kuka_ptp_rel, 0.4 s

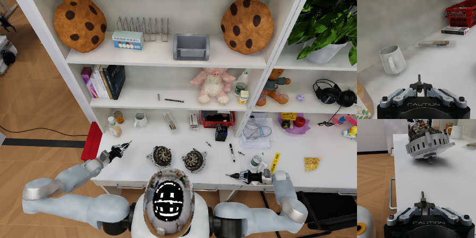R joints -46 27 -24 51 55 41 -80, 360 -362 8, 15 89 -42, 99 -17 0, 10. L joints 9 -10 74 -92 -58 -25 4, 512 337 88, 77 -48 -42, -60 -77 -22, 13. Camera -143 -26 1368, 57 2 -82, 5 -100 1

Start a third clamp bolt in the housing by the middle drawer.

R: PTP_REL {A1 -1.54, A2 -7.54, A3 0.62, A4 10.98, A5 0.49, A6 -3.24, A7 4.20}
R: GRIP(0.0)
L: PTP_REL {A1 -3.55, A2 2.70, A3 -1.48, A4 -7.45, A5 13.40, A6 5.71, A7 -2.88}
L: GRIP(0.0)
